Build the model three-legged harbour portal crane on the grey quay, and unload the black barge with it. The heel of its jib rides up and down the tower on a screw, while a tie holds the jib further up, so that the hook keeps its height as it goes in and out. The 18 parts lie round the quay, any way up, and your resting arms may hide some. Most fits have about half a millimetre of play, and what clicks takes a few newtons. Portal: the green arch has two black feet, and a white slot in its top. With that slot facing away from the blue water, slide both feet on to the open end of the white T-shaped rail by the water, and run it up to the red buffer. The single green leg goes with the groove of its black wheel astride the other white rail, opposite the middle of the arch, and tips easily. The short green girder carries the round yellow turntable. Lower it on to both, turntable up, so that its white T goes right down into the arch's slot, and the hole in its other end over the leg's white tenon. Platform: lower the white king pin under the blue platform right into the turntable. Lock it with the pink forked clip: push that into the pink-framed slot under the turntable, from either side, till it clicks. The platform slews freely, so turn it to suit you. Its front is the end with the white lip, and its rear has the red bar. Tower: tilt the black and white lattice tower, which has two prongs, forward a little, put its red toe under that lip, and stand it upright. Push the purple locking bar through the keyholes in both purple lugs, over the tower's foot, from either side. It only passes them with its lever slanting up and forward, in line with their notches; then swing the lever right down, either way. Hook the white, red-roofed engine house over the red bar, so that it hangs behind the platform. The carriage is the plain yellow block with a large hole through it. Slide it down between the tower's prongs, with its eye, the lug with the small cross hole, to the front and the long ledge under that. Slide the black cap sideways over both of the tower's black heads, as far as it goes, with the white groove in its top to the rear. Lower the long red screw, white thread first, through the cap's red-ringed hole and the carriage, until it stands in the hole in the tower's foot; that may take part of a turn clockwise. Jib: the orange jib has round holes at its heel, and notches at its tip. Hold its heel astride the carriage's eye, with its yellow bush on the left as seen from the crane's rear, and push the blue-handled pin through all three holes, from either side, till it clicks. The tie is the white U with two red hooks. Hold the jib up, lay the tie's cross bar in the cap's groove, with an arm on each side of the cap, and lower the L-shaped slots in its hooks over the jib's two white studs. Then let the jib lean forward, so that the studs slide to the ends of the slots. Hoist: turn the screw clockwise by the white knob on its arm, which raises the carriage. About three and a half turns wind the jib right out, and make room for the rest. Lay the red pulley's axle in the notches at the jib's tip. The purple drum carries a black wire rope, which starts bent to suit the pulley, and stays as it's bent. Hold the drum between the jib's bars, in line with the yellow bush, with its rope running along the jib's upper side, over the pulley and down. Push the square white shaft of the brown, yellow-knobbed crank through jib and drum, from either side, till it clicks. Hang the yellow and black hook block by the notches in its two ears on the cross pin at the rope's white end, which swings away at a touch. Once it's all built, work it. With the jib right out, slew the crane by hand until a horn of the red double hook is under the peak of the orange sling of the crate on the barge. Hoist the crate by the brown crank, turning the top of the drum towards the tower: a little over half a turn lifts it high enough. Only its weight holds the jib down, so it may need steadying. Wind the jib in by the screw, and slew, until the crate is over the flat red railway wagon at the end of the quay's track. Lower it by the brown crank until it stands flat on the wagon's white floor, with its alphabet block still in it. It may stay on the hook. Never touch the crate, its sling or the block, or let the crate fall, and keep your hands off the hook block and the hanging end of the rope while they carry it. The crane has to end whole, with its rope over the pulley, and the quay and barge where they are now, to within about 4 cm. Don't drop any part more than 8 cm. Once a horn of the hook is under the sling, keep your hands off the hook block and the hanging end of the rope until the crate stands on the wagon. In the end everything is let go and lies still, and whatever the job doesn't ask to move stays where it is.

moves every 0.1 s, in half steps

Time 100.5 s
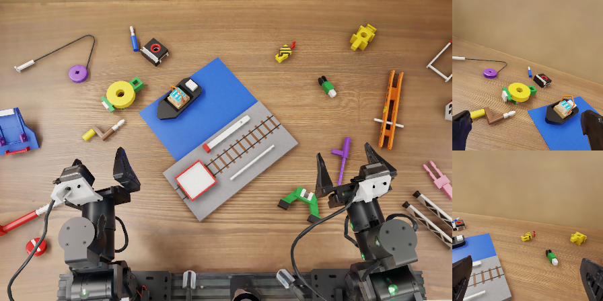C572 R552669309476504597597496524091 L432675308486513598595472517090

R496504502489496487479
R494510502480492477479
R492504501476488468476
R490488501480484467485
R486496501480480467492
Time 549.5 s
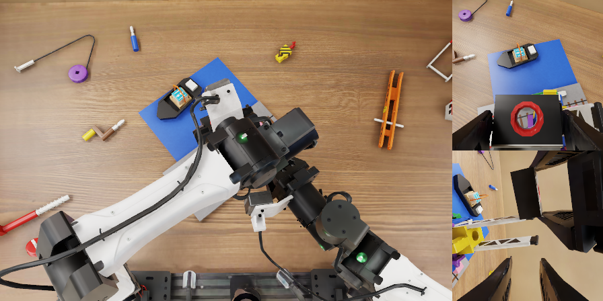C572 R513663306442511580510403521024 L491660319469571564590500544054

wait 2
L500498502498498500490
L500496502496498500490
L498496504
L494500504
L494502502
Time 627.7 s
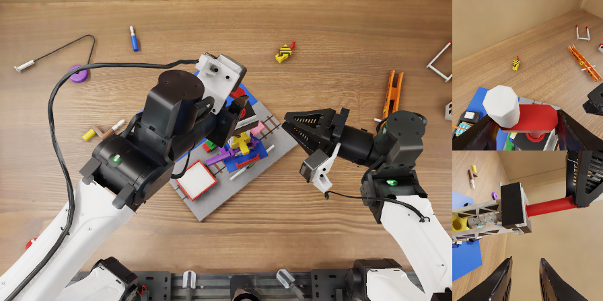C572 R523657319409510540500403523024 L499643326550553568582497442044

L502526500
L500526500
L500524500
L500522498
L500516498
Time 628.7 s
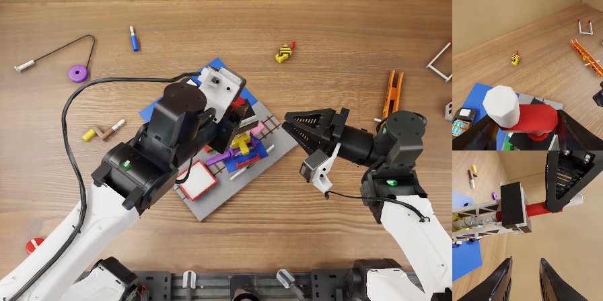C572 R523657319409510540500403523024 L499651326550553568582497442044

L500506498
hold
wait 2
L502510498
L500516498502498502490
L500516500
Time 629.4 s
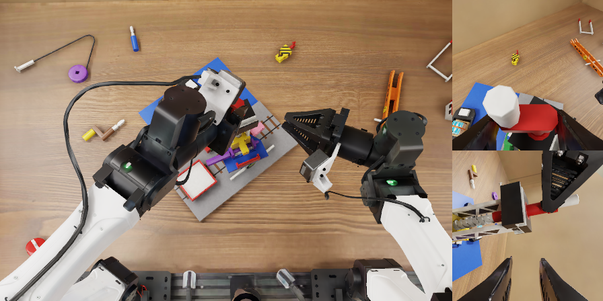C572 R523657319409510540500403523024 L499652326550553569582497442044

L500516500
L500516500
L500514500
L500514500
L500514498
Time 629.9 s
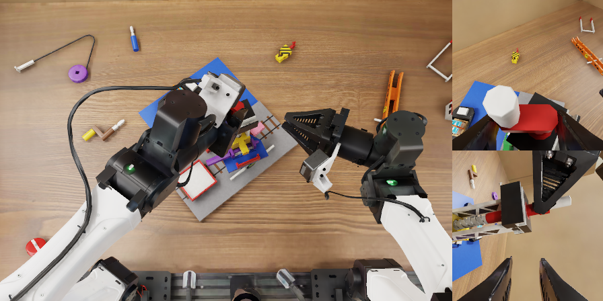C572 R523657319409510540500403523024 L499655326550553569582498442044

L500512498
L500508500
L500504500
hold
L500504500
L500504500
L500504500
hold
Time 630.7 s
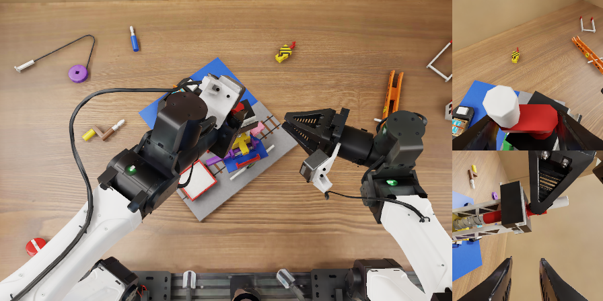C572 R523657319409510540500403523024 L499655326550552569582498443044

hold
hold
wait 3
L500506500
L500510500500502502490
L500510500
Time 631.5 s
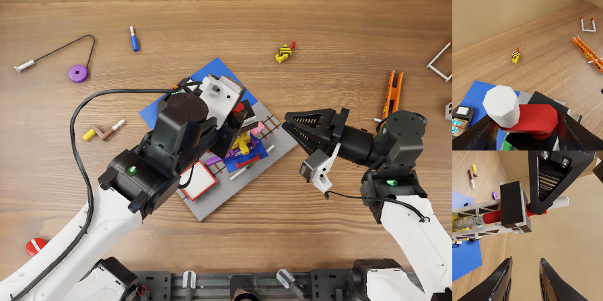C572 R523657319409510540500403523024 L499655326550552569582498443044

L500510500
L500508500
L500510500
L500508500
L498508500
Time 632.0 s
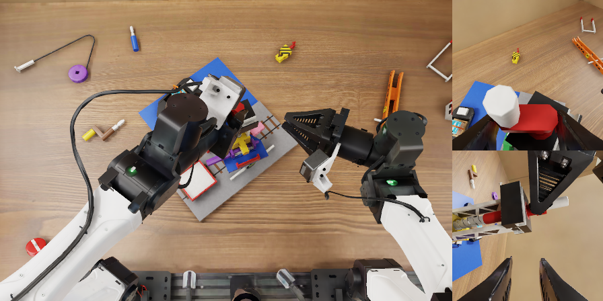C572 R523657319409510540500403523024 L499655326550552570582498443044

L500508500
L500508498
L502508498
L500508498
L500508498
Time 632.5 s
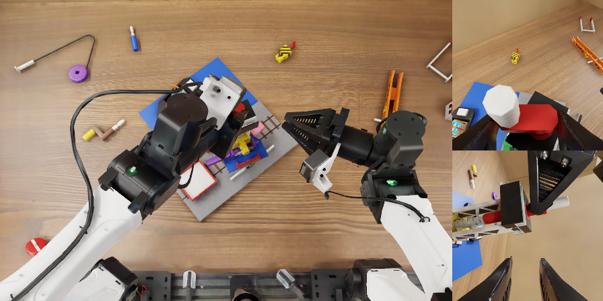C572 R523657319409510540500403523024 L499655326550552569582499442044

L500508498
L500508500
L500514498
L500520494496500506490
L500520498493498508490
L500518502493498508490
L500518502495512508490
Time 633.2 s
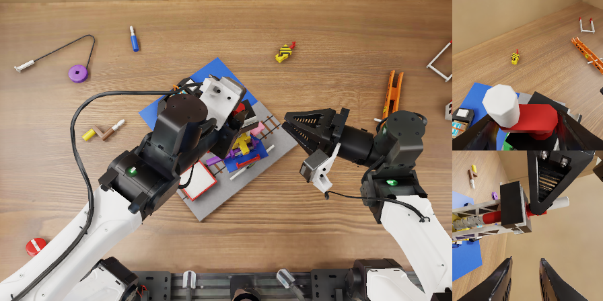C572 R523657319409510540500403523024 L499655326551551569581499442044

L502516502497526508490
L502516498498524506490
L502518494500518504490
L499518492498496504490
L495520492494476502490
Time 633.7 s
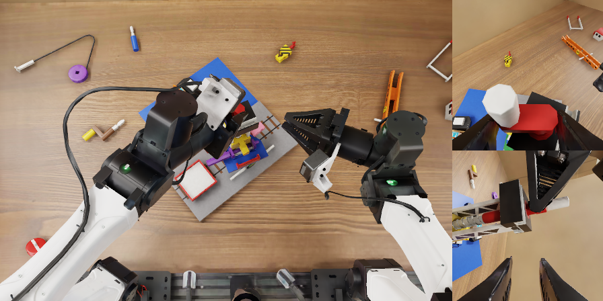C572 R523657319409510540500403523024 L500655326556550566576501435044

L488520497492462499490
L486520501488452499490
L485520507486460499490
L485518511486472501490
L491516509490496503490
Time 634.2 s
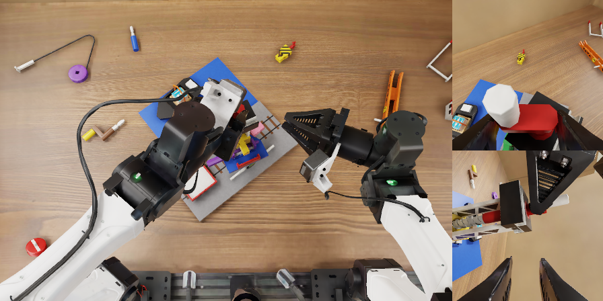C572 R523657319409510540500403523024 L499655326545551574586499449044

L498516504494516504490
L502516500496518506490
L502518496496514506490
L500518498494506506490
L500518498494504506490
